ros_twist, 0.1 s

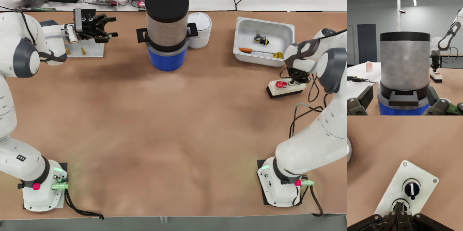R 441 -655 82, 0 0 -100, -73 -69 0, 0. L 623 203 275, 14 -99 3, -99 -14 0, 88. Camera -288 -23 1250, 42 -2 -91, -2 -100 2

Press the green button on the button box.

right_twist: {linear: {x: 0.008, y: 0.003, z: 0.063}, angular: {x: 0.00, y: 0.00, z: 0.00}}
right_gripper: {position: 0.000}
left_twist: {linear: {x: 0.000, y: 0.000, z: 0.000}, angular: {x: 0.00, y: 0.00, z: 0.00}}
left_gripper: {position: 0.088}
